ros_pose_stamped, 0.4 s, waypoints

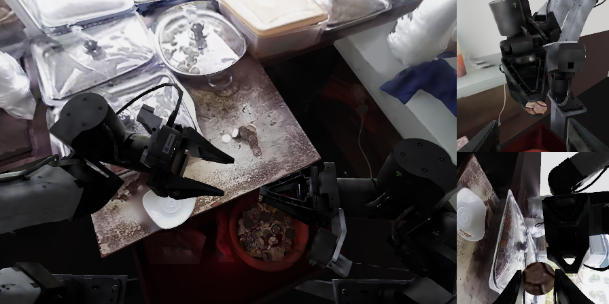R 160 -61 188, 7 99 -15, 11 15 98, 23. L 183 15 214, -25 -97 0, -97 25 -1, 50. Camera 56 -2 566, 42 1 -91, 2 -100 -1
right_pose: {position: {x: 0.1598, y: -0.0610, z: 0.1881}, orientation: {x: -0.066, y: -0.757, z: -0.650, w: 0.012}}
right_gripper: {position: 0.0230}
left_pose: {position: {x: 0.1835, y: 0.0149, z: 0.2142}, orientation: {x: 0.431, y: -0.561, z: 0.434, w: 0.558}}
left_gripper: {position: 0.0500}

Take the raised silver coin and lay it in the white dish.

right_pose: {position: {x: 0.1628, y: -0.0518, z: 0.2053}, orientation: {x: -0.018, y: -0.720, z: -0.693, w: 0.002}}
right_gripper: {position: 0.0185}
left_pose: {position: {x: 0.1805, y: 0.0116, z: 0.2085}, orientation: {x: 0.439, y: -0.558, z: 0.427, w: 0.561}}
left_gripper: {position: 0.0503}
